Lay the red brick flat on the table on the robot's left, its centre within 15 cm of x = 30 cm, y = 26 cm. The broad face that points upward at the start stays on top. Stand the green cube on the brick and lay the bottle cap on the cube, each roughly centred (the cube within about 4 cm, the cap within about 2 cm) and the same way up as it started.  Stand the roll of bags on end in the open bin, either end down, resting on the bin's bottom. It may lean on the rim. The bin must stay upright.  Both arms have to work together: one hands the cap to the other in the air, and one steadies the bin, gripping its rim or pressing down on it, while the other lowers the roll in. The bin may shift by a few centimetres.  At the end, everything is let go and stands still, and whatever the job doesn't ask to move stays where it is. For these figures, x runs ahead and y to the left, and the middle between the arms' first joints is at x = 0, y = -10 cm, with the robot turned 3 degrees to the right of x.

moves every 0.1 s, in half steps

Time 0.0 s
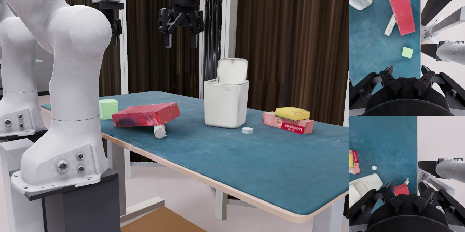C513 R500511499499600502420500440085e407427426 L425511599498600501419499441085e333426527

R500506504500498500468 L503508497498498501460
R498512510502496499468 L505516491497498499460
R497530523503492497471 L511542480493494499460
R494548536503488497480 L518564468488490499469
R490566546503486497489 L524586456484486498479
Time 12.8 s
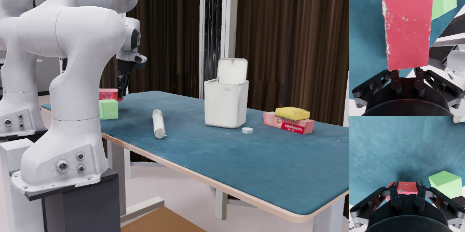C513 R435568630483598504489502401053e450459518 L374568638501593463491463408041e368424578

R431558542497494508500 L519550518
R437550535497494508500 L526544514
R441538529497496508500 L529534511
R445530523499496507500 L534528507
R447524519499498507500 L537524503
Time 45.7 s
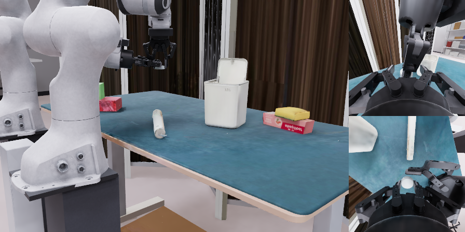C513 R480532605499598521401501490037e452428485 L481529604599514509509501400077e370420561

L502528504494500507500
L501528502494500507500
L498526501496500506500
L498526501496500506460
L498524501496500506460
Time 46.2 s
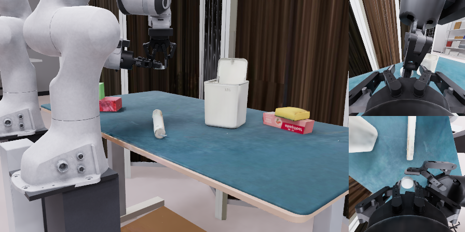C513 R480532605499598521401501490037e452428485 L481531604598516509509500400068e372420561

L501518502498500505460
L501510502499500503460
L501502502500500500460
L500498500500498500460
L500498500500500500463
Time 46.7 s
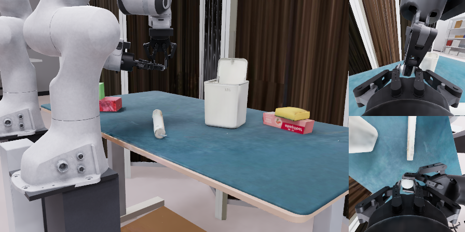C513 R480532604499598521400501490037e452428485 L482533604598517509509500400037e374421560

L498498501500500500463
L498498501500500500463
hold
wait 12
R498500501500500500521
R498500501500500500521
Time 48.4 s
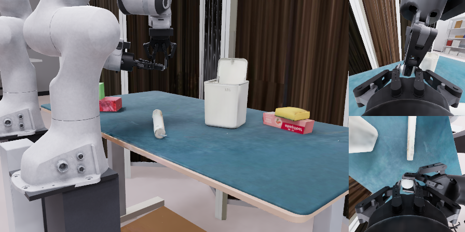C513 R480532605499598521400501490037e452428485 L482533604598517509509500400037e374420560

R498500501500500500521
R500500500500500500515
R508502499500502500506
R509504496
R509504496
R509504496
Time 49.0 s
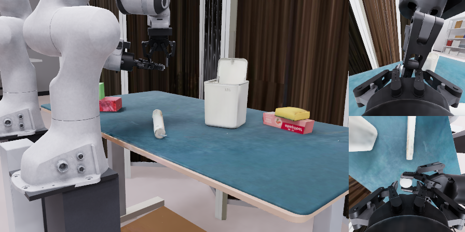C513 R479532605499598521401501489058e452428485 L482533604598517509509500400037e374420560

R507504497
R505502498
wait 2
R498490501
R498478501
R498458501
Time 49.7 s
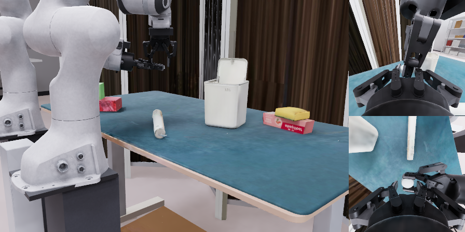C513 R481531605499598521400501490058e452428485 L482533604598517509509500400037e374420560

R497440499
R504446498 L488500499
R507458497 L477500497
R515480493495500502515 L448502502
R517496490493500503515 L424502506499502498490
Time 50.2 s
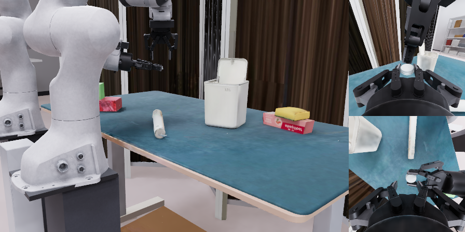C513 R482525605500598522400502491060e451427483 L480533604598518508509500400037e373420561

R514502492493498503512 L428500506
R514508492490498502500 L423498513500504496490
R511512491490496502500 L422496516500506496490
R513516490487496501500 L413500522499508494490
R511514495489496500500 L437496515499506492490
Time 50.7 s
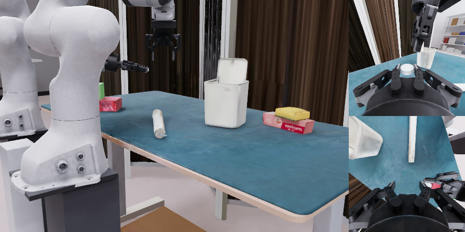C513 R484526601499599517400500493073e451427483 L463535609598520505505501400037e363420563

R511522491487496499500 L438498519499506492490
R509530487484496498500 L437502522497510493490
R509538481481496497500 L428506530497512493490
R508532488486496498500 L443506528498508495490
R502536486483498497500 L440512532498508496490
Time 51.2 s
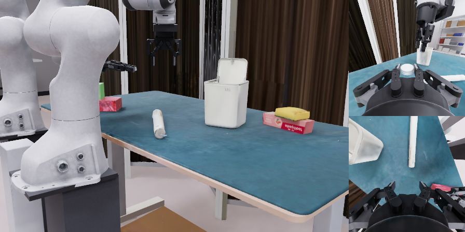C513 R485532598499600510400500491073e452428484 L450535615598518500499501400037e359420565

R497542479481498497500 L440516532497512497490
R494548472477500497500 L430520538497514497490
R495540480481500497500 L444520536497510499490
R495542478480500496500 L441524540498510501490
R495544474479498497500 L439524541498512501490
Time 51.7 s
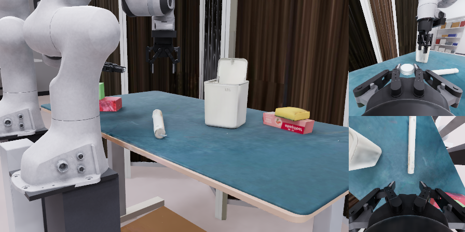C513 R484539593499600500400499492073e454430487 L438537620598517494494501400037e364421568

R492550468476498496500 L430526545498516501490
R494540476480498496500 L443524539496512502490
R494544476480500496500 L439528541496514502490
R494546472479500497500 L437528540496514502490
R493552466476500496500 L428528544496516502490
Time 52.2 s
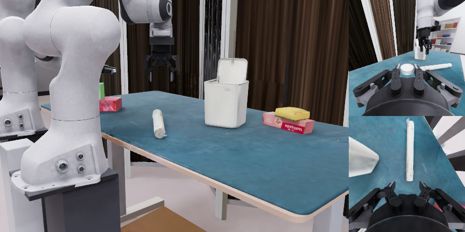C513 R482547587500599488400499492073e454432490 L426538627598517488487501401037e374424575

R496540476480498496500 L442526537496514502490
R496544476480498496500 L440530536498514501490
R494548472480498496500 L440532536498516501490
R495552469479500497500 L435532536500518500490
R496540477483498497500 L451530529500516500490
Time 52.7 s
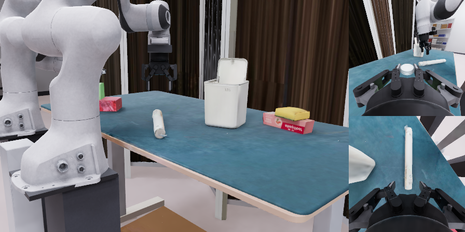C513 R480555582500598479400499493073e455434493 L414541634597518483483500402038e380430585

R497542479485498496500 L461534524499514498490
R498538481485498496500 L469538519499514498490
R498538481485498496500 L474540514499512498490
R498530486487498495500 L478536510499510498490
R500528489489498496500 L487534506500510496490
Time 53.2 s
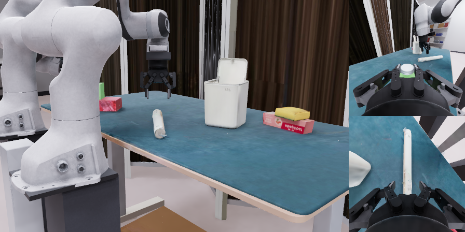C513 R479562577501596472400499493073e456437497 L406545639596519478478499402038e383437594

R500524491489498496500 L496532500500508496490
R501522493489498496500 L499530498500508496490
R501522493489498496500 L501528497500506496490
R502518495491498495500 L504524498499506494490
R504518498492498497500 L504522498499504494490
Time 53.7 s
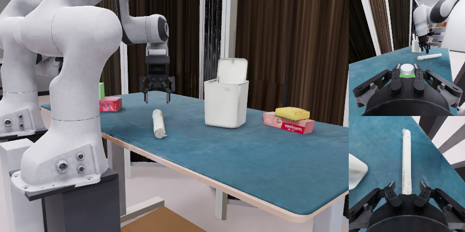C513 R478566575501595468400499493073e457438498 L405549639595520477476499403038e385440598

R504518500494498496500 L504522498499504494490
R505516502494498496500 L504520498499504494490
R504512505494498496500 L504514500499502494490
R504508505496498495500 L506512499499502494490
R503504507 L507508501499502494490
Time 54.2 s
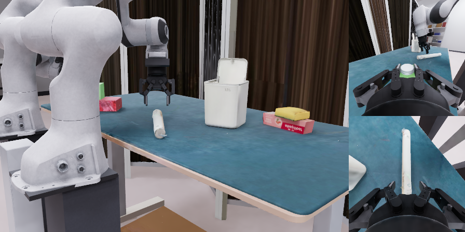C513 R478568574501594467400499494073e457439499 L405551639595520476476499403038e385442600

R506502508 L507508501499502494490
R506502508 L507508501499502494490
R505502506 L505510502
R502504505 L503510503
L503506503
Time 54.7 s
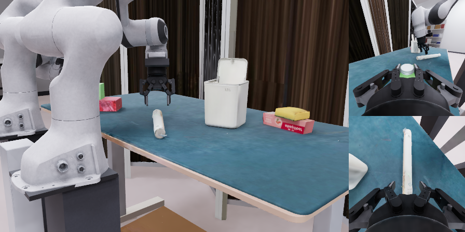C513 R479568575503594466400501492073e457440500 L406552639595517475475499403038e386444601

hold
hold
hold
hold
hold
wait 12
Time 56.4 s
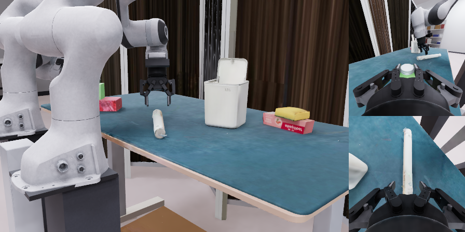C513 R479568576503594466400501493073e457440501 L406552639595516475475500403038e387445602

hold
R499504498 L499500498501500502527
R498510496 L499500498501500502527
R498534496 L499500498500500500527
R498558496 L498502496500500500519
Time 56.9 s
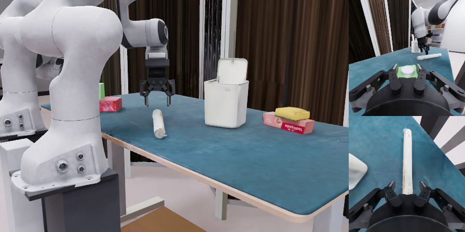C513 R479569575503594465400500492073e457441501 L406551639595517475475500403059e386444601

R499568498 L498496496498500501510
R502572504 L499488498
R502562505 L499468498
R504548509 L501454497
R503534512 L503454497
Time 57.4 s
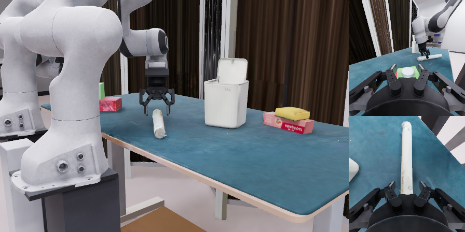C513 R478578574502593464400499492073e459444504 L405549640596517477476500403064e385442600

R503524512 L502454495
R504518514 L501460493
R504518514 L500466491
R506518513 L500470491
R505518511 L500474491
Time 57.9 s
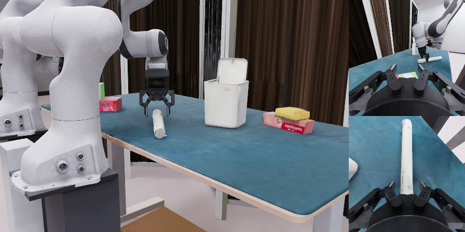C513 R478579574503593465400500492073e459445505 L406542640596517477477500403064e383437595

R504516509 L500480491
R502512505 L500480491
R500508504 L501480493
L501480493
L501484493
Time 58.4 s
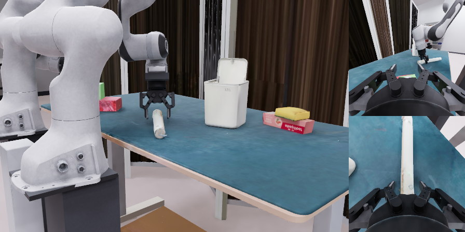C513 R479581575503594466400501492073e459446506 L406540640596517477477500403064e381435593

R501496502 L499490494
R501496502500500500460 L499494494
R503498501500500500460 L499496494
R502498499500500500460 L499496494
R501498497498500501460 L501496497
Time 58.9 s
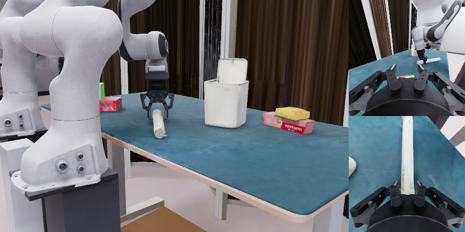C513 R479581576503594466400501493047e459446506 L406539639596517476475499403064e381434592

R499498498498500501460
R499498498498500501460
R499500498498500501464
R499500498498500501464
R499500498498500501464
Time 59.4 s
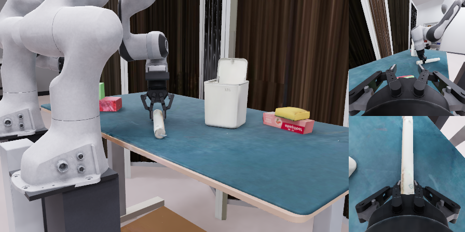C513 R479581576503594466400501493035e459446506 L406538639595517475475499403064e380434592

hold
hold
hold
hold
hold
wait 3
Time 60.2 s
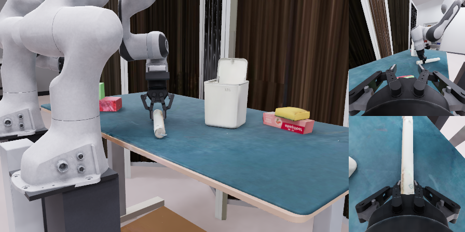C513 R479581576503594465400501493035e459446506 L406538639595517475475499403064e380434591

R497492499 L506500495501502502483
R497486499 L517500488502502504483
R499466498503500501490 L540498473502502505486
R502446499 L564494458503504507500
R502444499 L558490458
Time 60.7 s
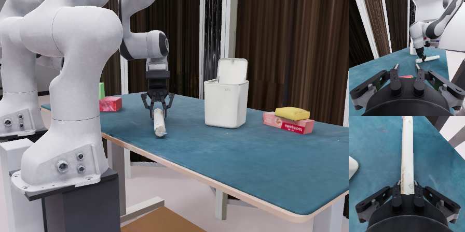C513 R479579576504594465400501493035e459445505 L411540636594522473472499404047e380432587

R506426495510500502490 L565486451503500503500
R511416491515500504490 L567484450503498503500
R515408484520500504490 L576482444504498505500
R510426478517500503490 L560480458
R514422472523500503490 L563478456503498501500
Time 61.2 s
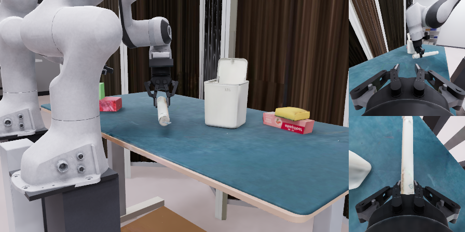C513 R483567577503596471400501493035e457439499 L423539628591528470468500405047e375425576

R517418470530500504490 L565480455503496501500
R524410470535500504490 L576484450502498504500
R519426469529500502490 L562484459
R520422467531500501490 L566482457501498502500
R520420467534500502490 L568484456503496503500
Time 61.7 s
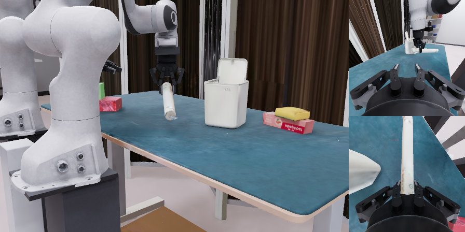C513 R488556575502599483400501494035e455431489 L433538621589532468467501406047e366421569

R523412468538500502490 L576484450504498505500
R519428469530500499490 L562484459
R523422468532500499490 L563484456501498502500
R523420468534500498490 L565488455502498504500
R527412468539500498490 L574490449502498505500
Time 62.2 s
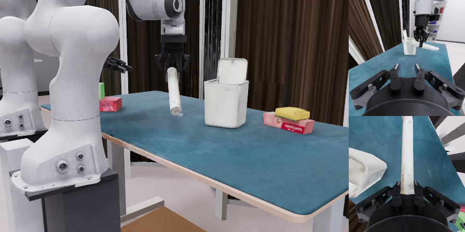C513 R494541573499600502400499494035e450424476 L446536613587537468465502406047e360420564

R523430468531500497490 L560492458
R528426465533500496490 L562490457502500505500
R530422464536502497490 L563492456502500505500
R535414466539502498490 L574492449503500507500
R529430467531502495490 L558492458
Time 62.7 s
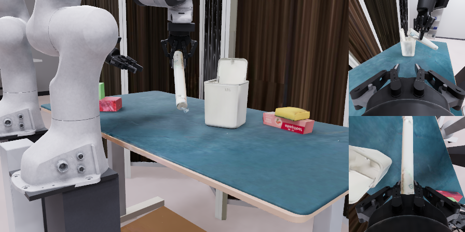C513 R500528571498598520400499494035e445420465 L458535604585542468463502407047e359419562

R532428464531502495490 L562494457501500506500
R531424466532502494490 L565494460501500506500
R537416466537504494490 L577492456501500508500
R531432466530504493490 L563494465502500505500
R533430465531504495490 L567496463503502507500
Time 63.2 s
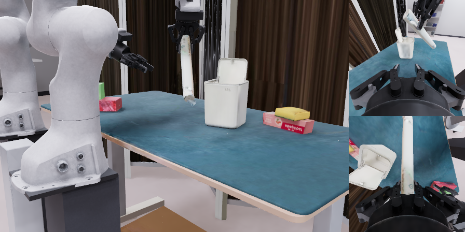C513 R505515569497594535400499495035e440419458 L468534597582546467461502408047e361419560

R533426465532504494490 L570498462503502507500
R539418465537504494490 L579500457502502510500
R531434466530504493490 L566504466501500508500
R531432466531506495490 L569510464502502510500
R529428467532506494490 L573514463502502510500
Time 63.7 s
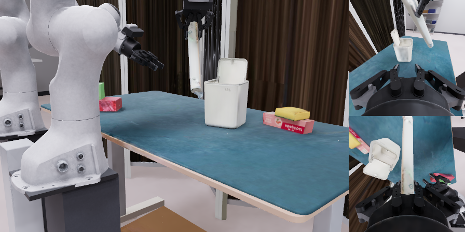C513 R512503567497587550400499495035e437418451 L479531589579550466459502409047e364419559

R533418467535504495490 L584514458503502512500
R525436469529504496490 L570514466502500510500
R527432468529504496490 L573516463502502510500
R526428471531504497490 L577518461502502510500
R531416471535504500490 L585516455503502512500
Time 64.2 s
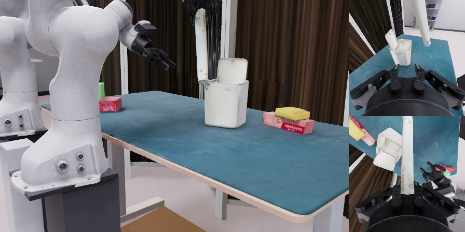C513 R518489564498575566400501497035e435418445 L492530581576555465457502410047e371420556

R523432474528504498490 L571518463502500510500
R529432476529504500490 L575520462502502510500
R533432481532502499490 L578520458501502513500
R542428481535502500490 L587520454502502514500
R534446482528502498490 L569522462503502512500
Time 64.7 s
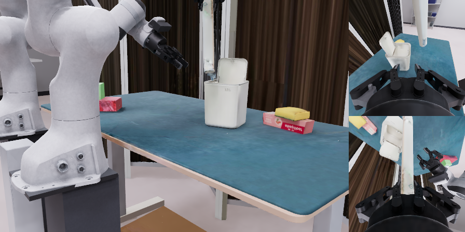C513 R525477561499563578400501498035e435419441 L504528573572560465456502410047e379421554

R543462489529504500490 L572524461503504512500
R552474498530504499490 L575526457504504514500
R566482505535504500490 L584524453504506514500
R558492502524504500490 L568526461503504512500
R565506508522504499490 L571530459503504512500
